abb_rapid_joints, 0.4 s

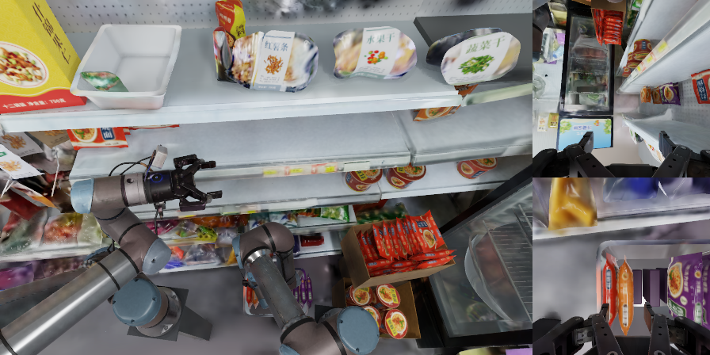R joints 123 22 87 -200 -90 207, 241 10 336, 1 1 -100, 11 -99 -1, 50. L joints 57 -129 144 -185 -125 7, 280 101 1416, 36 -92 -14, 93 37 0, 87. Camera -89 -44 2042, 52 4 -85, 11 -99 3
T_ROB_R: MoveAbsJ [122.8,22.0,86.9,-199.7,-90.2,207.0], vmax, fine, tool0;
T_ROB_R: g_MoveTo 50.4;
T_ROB_L: MoveAbsJ [57.2,-128.6,144.2,-185.5,-124.9,6.7], vmax, fine, tool0;
T_ROB_L: g_MoveTo 86.7;

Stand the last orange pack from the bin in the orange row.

T_ROB_R: MoveAbsJ [121.4,30.7,73.7,-194.9,-90.2,205.7], vmax, fine, tool0;
T_ROB_R: g_MoveTo 51.2;
T_ROB_L: g_MoveTo 87.2;
